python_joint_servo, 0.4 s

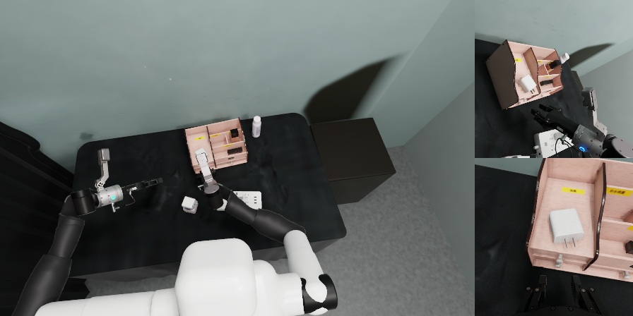R joints 40 6 -59 -83 67 36 -57, 535 87 105, 73 19 -66, 28 -96 3, 34. L joints -25 85 27 -102 -118 51 -17, 433 260 285, 43 -74 -52, -28 -65 70, 62. Camera 24 -38 1240, 45 -2 -89, -9 -100 -2
right.servo_j([0.693, 0.100, -1.025, -1.441, 1.169, 0.631, -0.998])
right.gripper.move(0.034)
left.servo_j([-0.432, 1.488, 0.470, -1.777, -2.055, 0.889, -0.298])
left.gripper.move(0.062)

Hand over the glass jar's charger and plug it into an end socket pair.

right.servo_j([0.715, 0.220, -1.075, -1.583, 1.189, 0.752, -0.880])
right.gripper.move(0.033)
left.servo_j([-0.412, 1.524, 0.473, -1.676, -1.936, 0.915, -0.482])
